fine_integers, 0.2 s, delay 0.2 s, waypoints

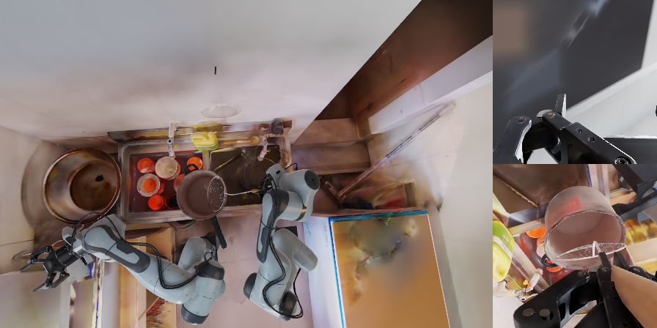R 310 -100 506, -2 47 -88, -95 27 16, 11. L 78 767 674, -52 81 29, -83 -56 7, 87. Camera 267 -11 1568, 16 -5 -99, -11 -99 3
31032,-10000,50624,-16477,22811,5824,1107,7814,76704,67353,-13210,7869,18523,8733

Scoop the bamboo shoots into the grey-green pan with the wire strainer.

30969,-3250,49037,-15959,22413,5900,0,7824,76706,67361,-13230,7878,18434,8755
